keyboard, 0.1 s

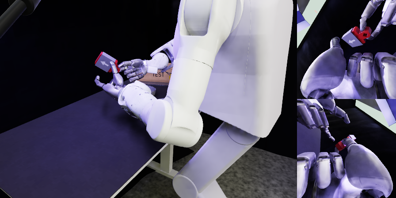R -143 287 1006, -64 -14 -75, 58 -74 -36, 27, tips -44 -80 197, -41 -113 197, -21 -78 100, -1 -80 94, 19 -82 88. L -176 279 950, -22 -60 77, -65 68 34, 93, tips -46 52 201, -47 161 199, -12 79 104, 7 80 96, 27 83 87. Camera 498, 0 40 92, 100 0 0

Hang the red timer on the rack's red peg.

R> d3 w3 x11 L> d4 f4 w2 k1 e1 j2 z2
